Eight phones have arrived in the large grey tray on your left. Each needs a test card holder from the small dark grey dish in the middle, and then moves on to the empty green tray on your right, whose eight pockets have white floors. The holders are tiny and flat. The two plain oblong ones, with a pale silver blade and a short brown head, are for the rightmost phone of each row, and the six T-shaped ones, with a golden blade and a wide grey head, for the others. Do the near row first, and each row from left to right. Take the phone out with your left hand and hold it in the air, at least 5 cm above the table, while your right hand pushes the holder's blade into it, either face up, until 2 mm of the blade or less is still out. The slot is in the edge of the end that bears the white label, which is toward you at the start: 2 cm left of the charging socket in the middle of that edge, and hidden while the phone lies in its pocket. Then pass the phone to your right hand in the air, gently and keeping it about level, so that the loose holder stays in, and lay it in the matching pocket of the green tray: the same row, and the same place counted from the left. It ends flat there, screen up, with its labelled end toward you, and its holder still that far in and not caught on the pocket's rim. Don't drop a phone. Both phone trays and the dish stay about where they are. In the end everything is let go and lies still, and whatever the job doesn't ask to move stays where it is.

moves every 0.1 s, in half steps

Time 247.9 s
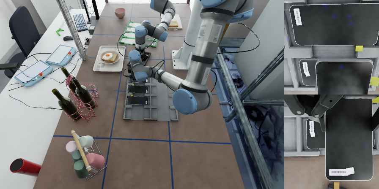C555 R498728494501600501400500504012 L491732465503593536400501506076

R499500488
R499500490
R499500494
hold
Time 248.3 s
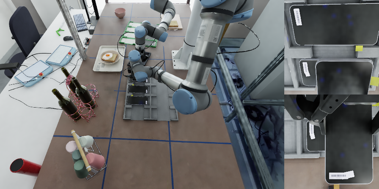C555 R498728493501600501400500504012 L491732465503593536400501506076

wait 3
R500500496
R501500490
R501500486
R501500484
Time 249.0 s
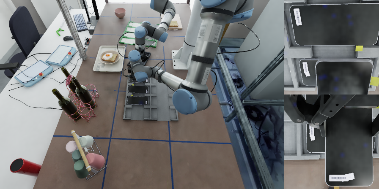C555 R498728492501600501400500504012 L491732465503593536400501506076

R499500488
R499500492
R499500494
hold
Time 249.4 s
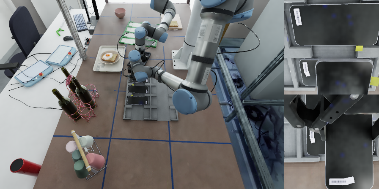C555 R497728490501600501400500504012 L491732465503593536400501506076

R500500498500500500540
R500500498500500500540
R500500500500500500540
R500500502500500500540
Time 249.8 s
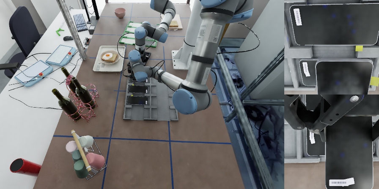C555 R497728490501600501400500504033 L491732465503593536400501506076

R501502512498500500540
R500502520498500500540
R496504522484500501536
R490506521472502501536
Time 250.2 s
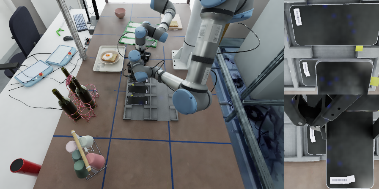C555 R498729491500600499400500504070 L491732465503593536400501506076

R481508516452502500525
R473510513436502502510
R475510510434502502500
R475508510434500502500
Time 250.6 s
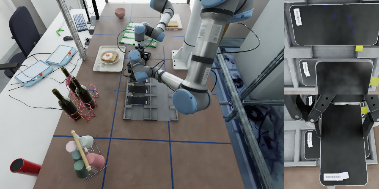C555 R495730492499598480400500505088 L491732465503593536400501506076

R481504510448500501500
R485502509460500502500
R491500509474500500500
R493502509484500499500
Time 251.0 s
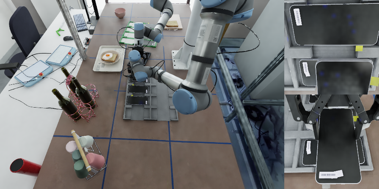C555 R493730492498591458400500505088 L491732465503593536400501506076

R495502509492500499500
R497502506
R497502506
R497502506
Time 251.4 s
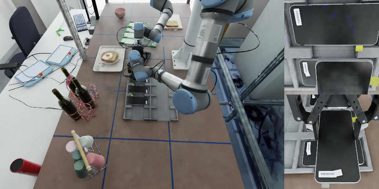C555 R493730493498590456400501505088 L491732465503593536400501506076

R497502506
R498502504
hold
hold
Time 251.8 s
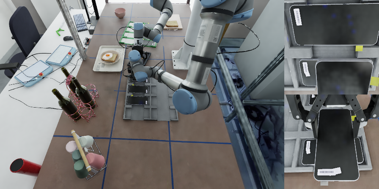C555 R493731493499590456400501505088 L491732465503593536400501506076

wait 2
R501500484
R499500470500500498500
R498500434
R496498398
R499498384
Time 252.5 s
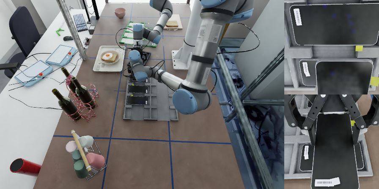C555 R492731487499590456400502505088 L491732465503593536400501506076

R499498380
R499498400
R499498422
R501498448
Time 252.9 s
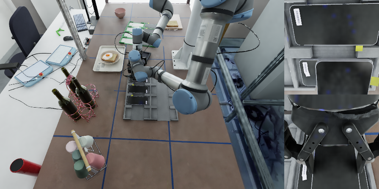C555 R491731476500590456400502505088 L491732465503593536400501506076

R501498466
R502496480
R503496486
R503496490498500500460
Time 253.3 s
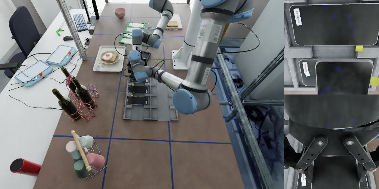C555 R491731473500590456400502505088 L491732465503593536400501506076

R503498492498500500460
R503498494498500500460
R502498496
R502498498500500500460
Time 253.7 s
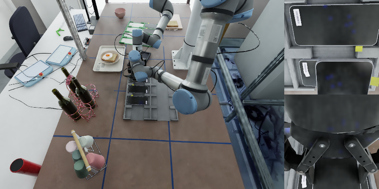C555 R491731472500590455400502505076 L491732465503593536400501506076

R502498498500500500460
R500498498500500500460
L500500500500500500514
L500498500500500500512
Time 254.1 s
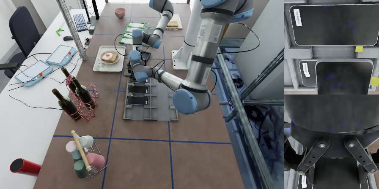C555 R492731472500590456400502505076 L491732465503593536400501506076

L500498500500500500512
L500498500500500500512
L500486496500500500511
L497474490
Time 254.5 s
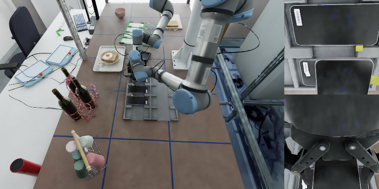C555 R492731472500589455400502505076 L491731465503593536400501506088

R497502512500504500490 L499450472498506500500
R496502520500506500490 L500432454498514500500
R492502547500516500490 L505442429498538500500
R489504571500526500490 L510458411498560500500
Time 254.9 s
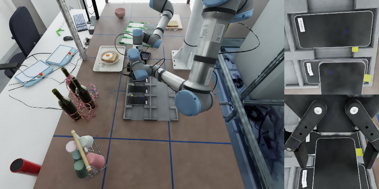C555 R492731473499589455400502507076 L491725462505593536400501510088

R480504610500540500490 L516482388498586502500
R475506641500550502490 L518500372498606502500
R468506670498562502490 L521512359498620502500
R466506690498570502490 L522518351498628502500
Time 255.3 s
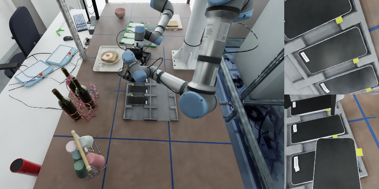C555 R489732489490589456404502527076 L493723447518594530414500550088

R463504704498574502490 L524524343498634500500
R464504712498576502490 L525524337498638500500
R462504714498578502490 L525524339498638500500
R462504716500578502490 L525522341500638500500
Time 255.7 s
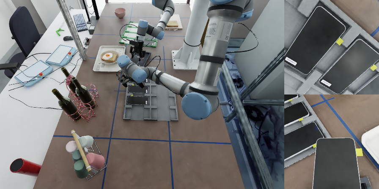C555 R485733513476589461417502555076 L495726431528594517446500584088

R462504716500580504490 L522520353500626500500
R464504718500580504490 L522518367500614500500
R464504718500580504490 L516514394500590500500
R464504718500578504490 L513510422500566500500
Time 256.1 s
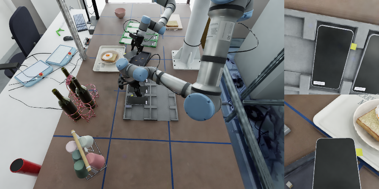C555 R482734535465589470436501577076 L497728417532595504487500599088

R464502718500578504490 L507506451500540500500
R464502718500578504490 L505504471500522500500
R464502718500578504490 L502502484500512500500
R464504718500580504490 L501500492
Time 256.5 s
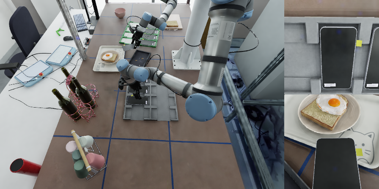C555 R478735561456588483464500593076 L498729411532595499503500600088

R468504712500576504490 L499500494
R469504706500574502490 L500500496
R471506685500568502490
R474510669500560502490
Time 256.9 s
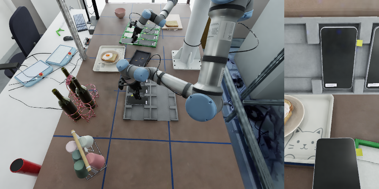C555 R473736588452588499499500600076 L498729411532595499505500600088

R479518639500550502490
R483524614500540502490
R487528580500528502490
R491530555502518502490
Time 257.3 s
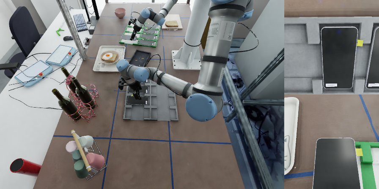C555 R472738602452588508516500599076 L498729411532595499505500600088

R495524535502512500490
R496514520502506500490
R497508512
R497504508
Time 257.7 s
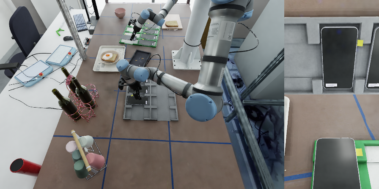C555 R471741605453588510519500598076 L498729411532595499504500600088

R497502506
R497500506
R498500504
R498498504
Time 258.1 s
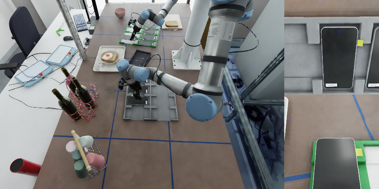C555 R471741605453588510520499598076 L498729411532595499504500600088

hold
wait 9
R502510498 L492514501
R504518498498500500490 L484526501
R504534496 L466562501
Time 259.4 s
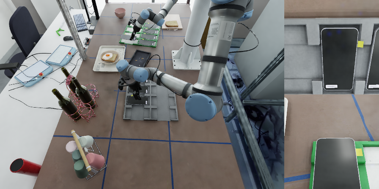C555 R471741606453587510520499598076 L498730411532595499504500600088

R506550495 L450592503498500502500
R506550497 L452606502
R504546498 L460612504
R502538498 L474596502
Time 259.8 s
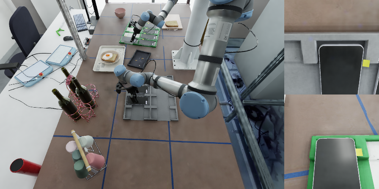C555 R471746605453588509520500598076 L492740411532595498504500600088

R502530498 L484578501
R500520500 L492552501
R500514500 L496532500
R500508500 L498518502
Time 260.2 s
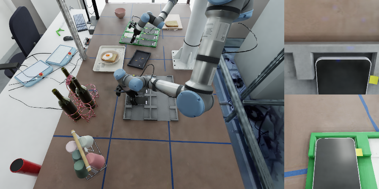C555 R472749605453588509520500598076 L491749411531595498504501600088

R500506500 L500508502
R500504500498500500514 L500504502500498500460
R500504500498500500512 L500500502500498500460
R500504500498500500512 L500498500500500500460
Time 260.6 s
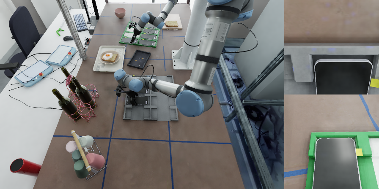C555 R471749605453588509520501598076 L490750411531595498504501600082

R500504500500500500512
R502502502500500500511 L500498500500500500460
R502502502 L500498500500500500460
L500498500500500500460
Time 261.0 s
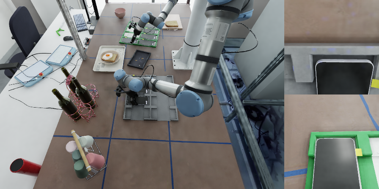C555 R472750605453588509520501598088 L491750411531595498504501600076

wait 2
R500486498 L500486500
R498472498 L500474500
R503440492 L500440500500498500490
R505412486500500498500 L500408502500496500490
R518408458499500492500 L500396520500482500490
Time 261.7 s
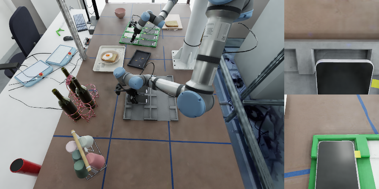C555 R472744604453588509520501598088 L490744412531595498503501600076

R532416431497500486500 L502394538500468498490
R554438387496500476460 L503418570502440498490
R570458349493500471460 L503444598502418498490
R586474319493500465460 L503468622502396498490
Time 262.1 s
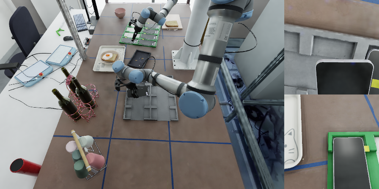C555 R477736593460591508520500598081 L491733419531595505482500598076

R598484300492500461490 L501482641502384496490
R603488290492500459460 L502492652504376496490
R605492287492500457460 L503496658504372496490
R605494289492500457471 L503500658504370496490
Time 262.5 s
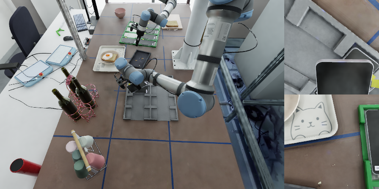C555 R489735568476597505520500598042 L490732435526595520439500579076

R603494292492498457471 L503500664504366496490
R595498308492498461482 L503502658506370495490
R586502325493498465500 L504500652506374497490
R568524363495500472500 L502500634506388497490
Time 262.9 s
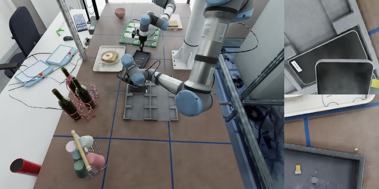C555 R500735545492600501519500598018 L490732451514594530410500543076

R553544397496500480500 L503500618506404497490
R534550433499500486500 L502498590506428499490
R520550458499500492500 L502498564504450500490
R512538477 L502498540504470500490
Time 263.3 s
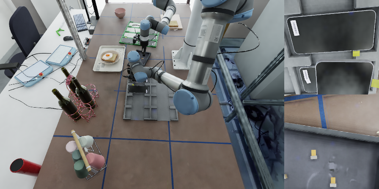C555 R505741535498600501519500598018 L491732463504594535401500511076

R507524487 L500498524502484500490
R503512494 L501500514502492500490
R504506496 L501500508
R502502496 L501500506
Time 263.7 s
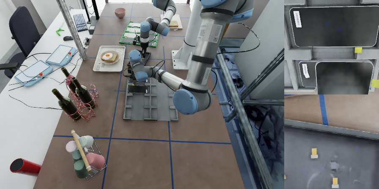C555 R506743535499600501519499598018 L491732465502593536400500506076

R502500496 L500500504
hold
hold
hold
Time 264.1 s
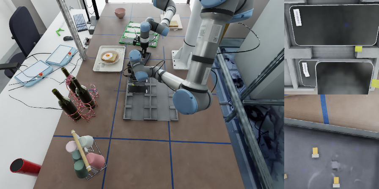C555 R506743534499600501519500598018 L491732465502593536400500505076

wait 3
R498512502
R498524502
R498532502
R500538502
R500532502
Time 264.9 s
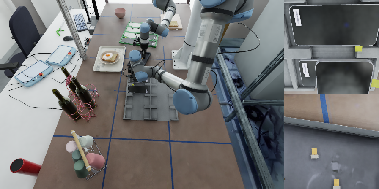C555 R506746534499600500519500598018 L491732465502593536400500505076

R498526502
R498518502
R498512502
R498508502
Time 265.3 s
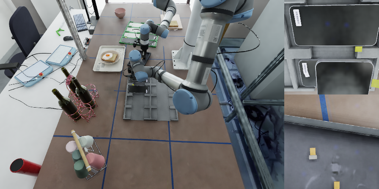C555 R506748534500600500519500598018 L491732465502593536400500505076

R498504502
hold
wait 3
R500500500500500500493
R500500500500500500493
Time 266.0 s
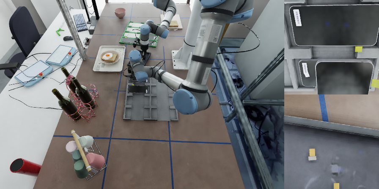C555 R506749534499600501519500598018 L491732465502593536400500505076

R500500500498500500493
hold
hold
hold
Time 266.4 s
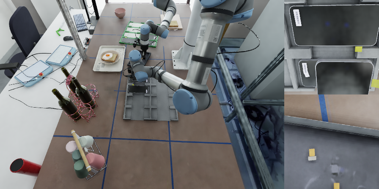C555 R506749534499600500519500598012 L491732465502593536400500505076

hold
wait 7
R500488500
R500478500
R499454494500490500500
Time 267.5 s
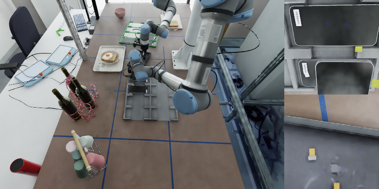C555 R506748534499600500519500598012 L491732465502593536400500505076

R497434486500482500500
R491434469500454500500
R487438449500428498500
R483444429500398498500
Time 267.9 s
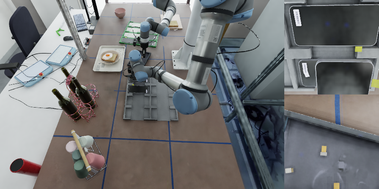C555 R505741531499600500502500600012 L491732465502593536400500505076

R478450416502376498500
R475456408502362500500
R475456400502352500500
R474456398502348500500
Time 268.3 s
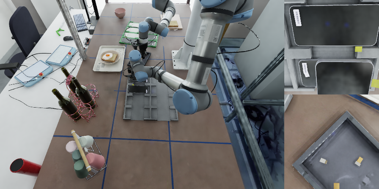C555 R503736521499600500449499586012 L491732465502593536400500505076

R474456396502346500500
R477458402500354500500
R477460408500362498500
R480466419500384498500
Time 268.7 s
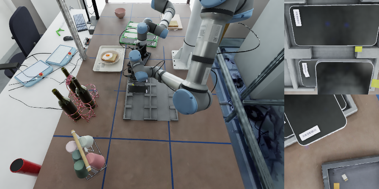C555 R500732509499600500409499541012 L491732465502593536400500505076

R483470429500402498500
R486476441500430500500
R489482449500454500500
R492488459500474500500
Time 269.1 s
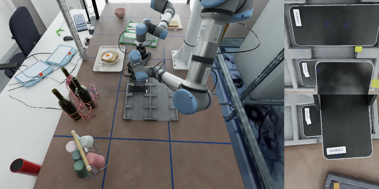C555 R498729502499600500400499509012 L491732465502593536400500505076

R495492466500486500500
R497494472500494500500
R500496476
R500496482
